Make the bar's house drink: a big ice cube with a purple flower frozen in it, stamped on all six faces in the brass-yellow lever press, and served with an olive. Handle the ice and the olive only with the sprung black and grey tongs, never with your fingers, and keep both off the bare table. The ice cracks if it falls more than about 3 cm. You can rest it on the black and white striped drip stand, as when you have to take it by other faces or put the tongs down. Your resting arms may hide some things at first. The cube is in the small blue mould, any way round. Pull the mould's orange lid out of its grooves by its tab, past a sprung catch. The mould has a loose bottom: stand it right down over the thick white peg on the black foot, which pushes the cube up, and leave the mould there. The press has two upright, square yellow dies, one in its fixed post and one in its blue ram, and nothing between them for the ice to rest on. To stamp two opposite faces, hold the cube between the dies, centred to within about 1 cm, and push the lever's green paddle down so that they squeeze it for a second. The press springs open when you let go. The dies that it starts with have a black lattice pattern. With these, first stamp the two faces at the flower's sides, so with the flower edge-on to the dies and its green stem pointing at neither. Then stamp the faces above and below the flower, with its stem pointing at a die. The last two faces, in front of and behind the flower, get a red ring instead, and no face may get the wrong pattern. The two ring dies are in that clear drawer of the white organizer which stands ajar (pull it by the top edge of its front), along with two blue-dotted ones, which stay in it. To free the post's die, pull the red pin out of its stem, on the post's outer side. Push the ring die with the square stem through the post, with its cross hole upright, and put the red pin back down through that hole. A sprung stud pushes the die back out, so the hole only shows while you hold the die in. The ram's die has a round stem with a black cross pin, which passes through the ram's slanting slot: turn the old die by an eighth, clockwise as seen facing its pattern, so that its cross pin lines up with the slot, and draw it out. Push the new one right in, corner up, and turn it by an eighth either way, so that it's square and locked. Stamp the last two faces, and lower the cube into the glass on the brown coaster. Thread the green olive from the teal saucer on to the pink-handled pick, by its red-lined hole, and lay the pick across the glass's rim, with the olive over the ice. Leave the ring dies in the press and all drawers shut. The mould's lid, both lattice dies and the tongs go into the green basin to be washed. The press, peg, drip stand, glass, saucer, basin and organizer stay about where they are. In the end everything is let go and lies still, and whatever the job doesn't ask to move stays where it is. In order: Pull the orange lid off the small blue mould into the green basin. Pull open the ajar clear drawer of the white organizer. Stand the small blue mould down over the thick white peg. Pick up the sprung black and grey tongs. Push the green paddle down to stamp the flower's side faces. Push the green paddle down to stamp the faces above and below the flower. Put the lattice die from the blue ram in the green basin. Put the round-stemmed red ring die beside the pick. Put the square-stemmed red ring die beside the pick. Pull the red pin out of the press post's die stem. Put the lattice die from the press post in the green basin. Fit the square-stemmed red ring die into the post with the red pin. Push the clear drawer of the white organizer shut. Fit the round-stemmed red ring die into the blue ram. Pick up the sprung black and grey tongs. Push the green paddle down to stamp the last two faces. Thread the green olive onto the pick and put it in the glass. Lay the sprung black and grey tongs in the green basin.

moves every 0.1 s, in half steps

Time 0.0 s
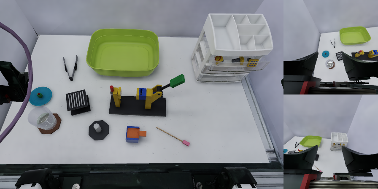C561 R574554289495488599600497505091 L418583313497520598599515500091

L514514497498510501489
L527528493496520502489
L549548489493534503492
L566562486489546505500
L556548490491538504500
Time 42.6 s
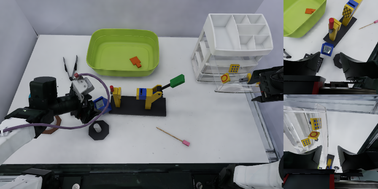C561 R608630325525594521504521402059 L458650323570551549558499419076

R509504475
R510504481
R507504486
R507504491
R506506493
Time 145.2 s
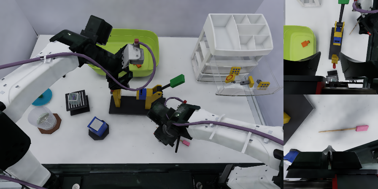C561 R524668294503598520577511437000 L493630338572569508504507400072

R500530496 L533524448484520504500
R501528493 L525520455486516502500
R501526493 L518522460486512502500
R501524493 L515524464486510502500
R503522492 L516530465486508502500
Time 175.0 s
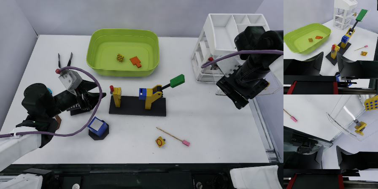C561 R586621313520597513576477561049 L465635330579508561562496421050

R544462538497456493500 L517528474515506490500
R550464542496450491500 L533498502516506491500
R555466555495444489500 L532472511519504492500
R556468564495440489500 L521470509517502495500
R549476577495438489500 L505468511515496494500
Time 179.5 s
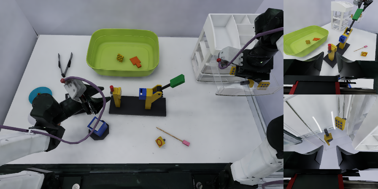C561 R607623340523596518522477595049 L470638329580501560560498420044

R491522504502496499500 L521498520501500502491
R491530504 L526494526
R497534503 L524490527
R502532504500500500500 L521494526
R504532505 L518494523
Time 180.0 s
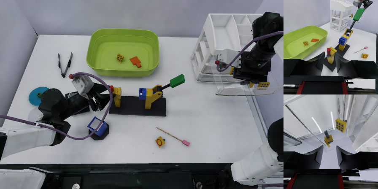C561 R606626340523595519521476595049 L475638333581502558558498419039

R503532503 L515494522
R503530503 L509492518
R503530503 L505494513
R504530500 L501494508
R504530500 L500494506
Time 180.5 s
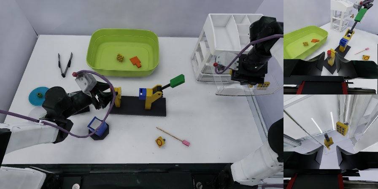C561 R606630341523595520521475595049 L477638334581502559559498419039

R506530500 L500494506
R506530500 L500494504
R506530500 L500494504
R506528500 L502494504
R506522500 L502494504
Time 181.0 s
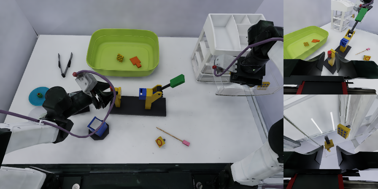C561 R607633341523595520521475595049 L477638335580502560560499420039

R504518498 L501494502
R503516497
R503516497
R502516495
R502514495
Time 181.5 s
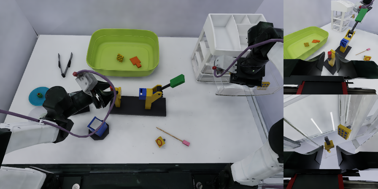C561 R607634341523595520521475595049 L477638335580502560560499420039

R501510497
R500504500
hold
hold
hold
R499502498498500501460 L500498500500500500462
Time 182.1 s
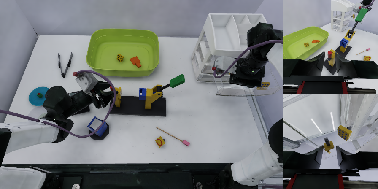C561 R608635341523595520521475595044 L477638335580502560560499420033

R499502498498500501460 L500498500500500500462
R499502498498500501461 L500498500500500500475
R499502498498500501464 L500498500500500500489
R499502498498500501464 L500498500500500500489
R499502498498500501464 L500498500500500500489
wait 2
R495486498500500500490
R490472497499498498490
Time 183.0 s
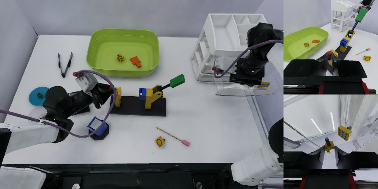C561 R607635340522595519521476595036 L477638335580502560560499420012

R485452495 L500494500
R482432499 L500488500
R477414501 L500484500
R466408496 L500480500
R467430492 L500482500
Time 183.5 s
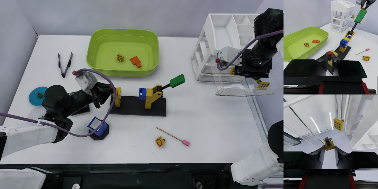C561 R604620340522595523519473594036 L477636335580502560560499420012

R452450478496500500490 L499484503
R442468468493500499490 L499484503
R431466463493500499490 L501484502
R424460462 L500480500
R426458456505504496490 L500478500
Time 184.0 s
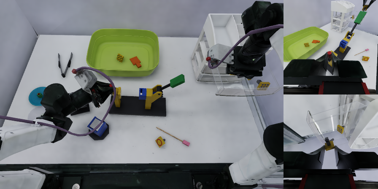C561 R592615336519596519516478596036 L477635335580503560560498420012

R426464450507504495490 L500478500
R449470460509506494490 L501484502
R451486459505506496490 L503484501
R449502460502506495490 L500482500
R433510458502504495490 L502478499
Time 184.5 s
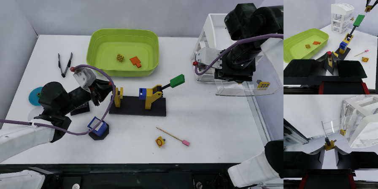C561 R579612329519596521514476596036 L477631335580501560560500420012

R445506466502504495490 L500480500
R448504467505506496490 L500486500
R450506466505508496490 L499494498
R438514458504506494490 L501494497
R448510467504504494490 L501494497
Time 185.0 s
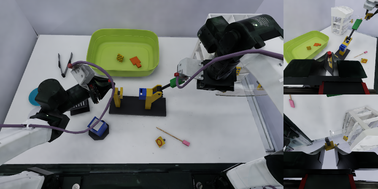C561 R565615322518596521511477597036 L477627335580500560560500420012

R450512468504504494490
R452514468504506494490 L500506500
R439520462503506492490 L501508497
R449514471504504494490 L502506499
R452518472504506494490
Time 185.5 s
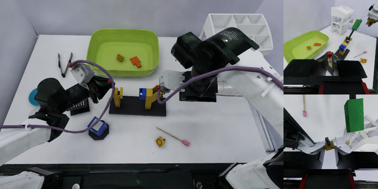C561 R552619315517596521508478597036 L477627335580501560560500420012

R453526474504508494490
R440534468503506492490
R447528476504502494490
R445534481505504496490
R444542484507506495490
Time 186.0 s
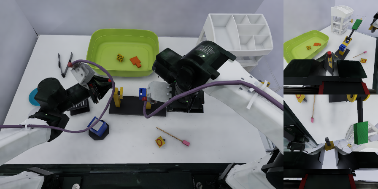C561 R543622308518596520507479597036 L477627335580502560560499420012

R429550479507504495490
R440542485507502495490
R441542487507504497490
R441544487507506497490
R430552481507504497490
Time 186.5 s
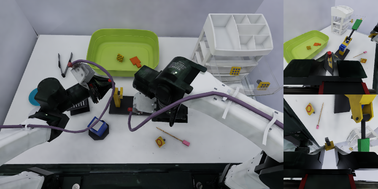C561 R532629303518596520506479598036 L477627335580502560560499420012

R442546485505502496490
R442552485506502498490
R442552485506504498490
R432562476506502498490
R442554480506502498490
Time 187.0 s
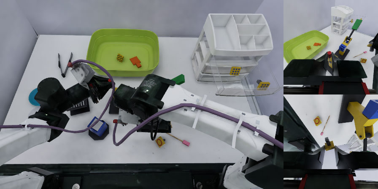C561 R521637298519596520503479598036 L477627335580502560560499420012

R445560481506502500490
R448562484506504500490
R440574479
R448564482
R449570482504500500490
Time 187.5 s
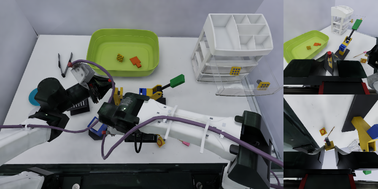C561 R513648294520596521502478598036 L477627335580502560560499420012

R452570483
R449578480
R456566483
R467566488
R478560494
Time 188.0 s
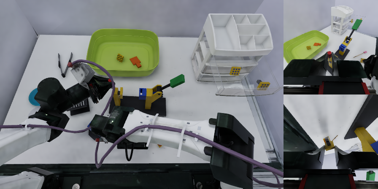C561 R506658291519596522502478597036 L477627335580502560560499420012

R483558494
R487558494
R489554494
R491546495
R492540497
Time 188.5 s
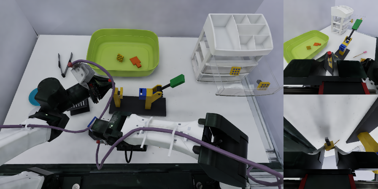C561 R505665291519596522503477597036 L477627335580502560560499420012

R492538497
R494538496
R496538495
R496536495
R496530495
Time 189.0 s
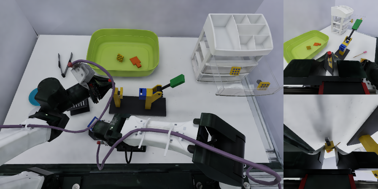C561 R505668291518596522503477597036 L477627335580502560560499420012

R496524495
R498520494
R500518494
R500518494
R500518494
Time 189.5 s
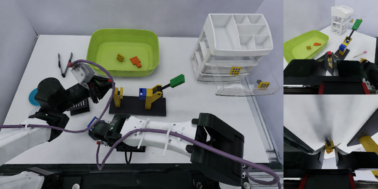C561 R504669291518596522503477597036 L477627335580502560560499420012

R500516494
R501510497
R502506499
R502506499
R500506500
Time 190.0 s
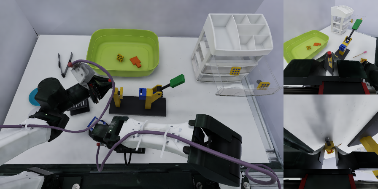C561 R504670291519595523503476597036 L477627335580502560560499420012

R500506500
R503506501
R501506502
R500506500499498498516
R500504500499498498516
R500504500499498498516
hold
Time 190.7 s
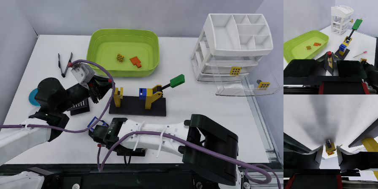C561 R505673290521595523503476597051 L477627335580502560560499420012

R496488502
R496486502
R496486502
R494474500
R491460499
R485442500
R480424499
R483422500
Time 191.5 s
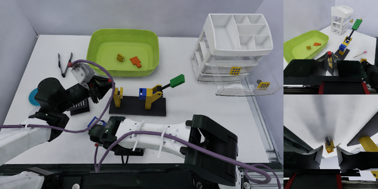C561 R502668290520595523502476597051 L477627335580502560560499420012

R490426497
R498444496
R503460497
R503470497
R502474499
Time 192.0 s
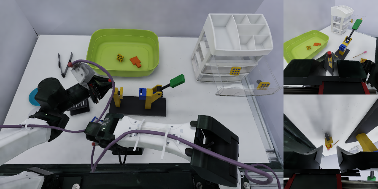C561 R502663290521595523501477597051 L477627335580502560560499420012

R498474501
R496474502
R496476502
R496482502
R500492500
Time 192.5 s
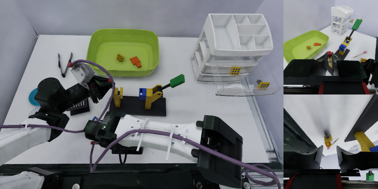C561 R502660290519595523502476597051 L477627335580502560560499420012

hold
R500504500
R500506500
R500506500
R500504500
R500504500
R500504500
R500504500
R500504500
R500504500
R500504500
R500504500
R500504500
R500504500
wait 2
R507486506499500507512
R516468513496500517512
